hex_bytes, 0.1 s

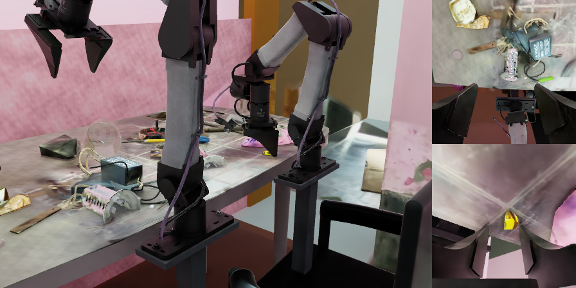R 164 425 1295, 1 100 -3, 0 3 100, 47. L -292 134 944, -38 87 30, 64 2 77, 87. Camera 443, 0 30 95, 100 0 0

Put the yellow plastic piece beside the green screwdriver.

7FE8048047FC7FF80777D800800800800800800000
